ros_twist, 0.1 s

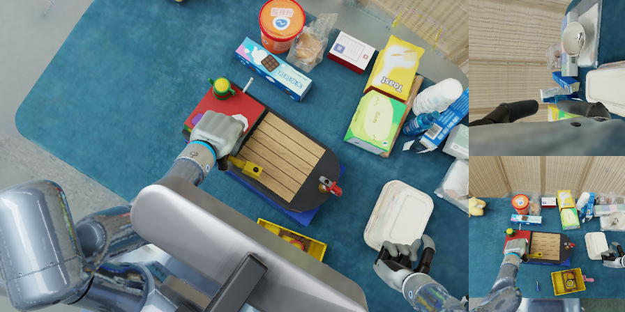R 416 -315 225, 94 -20 -27, -29 -5 -96, 24, tips -14 103 114, -28 126 134, -31 81 85, -49 78 81, -63 79 64. L 324 99 243, -15 -56 -82, 94 17 -29, 13, tips 14 101 113, 35 117 132, 29 80 71, 47 78 67, 63 84 55. Camera 216 14 1083, 14 10 -99, 58 -82 0

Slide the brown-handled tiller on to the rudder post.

right_twist: {linear: {x: 0.000, y: 0.000, z: 0.000}, angular: {x: 0.00, y: 0.00, z: 0.00}}
right_gripper: {position: 0.029}
right_thumb: {thumb_x: 0.000, thumb_y: 0.000, thumb_z: 0.000}
right_index: {index_x: 0.000, index_y: 0.000, index_z: 0.000}
right_middle: {middle_x: 0.000, middle_y: 0.000, middle_z: 0.000}
right_ring: {ring_x: 0.000, ring_y: 0.000, ring_z: 0.000}
right_little: {little_x: 0.000, little_y: 0.000, little_z: 0.000}
left_twist: {linear: {x: 0.071, y: -0.071, z: -0.027}, angular: {x: -0.07, y: -0.36, z: -0.15}}
left_gripper: {position: 0.000}
left_thumb: {thumb_x: 0.000, thumb_y: 0.000, thumb_z: 0.000}
left_index: {index_x: 0.000, index_y: 0.000, index_z: 0.000}
left_middle: {middle_x: 0.000, middle_y: 0.000, middle_z: 0.000}
left_ring: {ring_x: 0.000, ring_y: 0.000, ring_z: 0.000}
left_little: {little_x: 0.000, little_y: 0.000, little_z: 0.000}
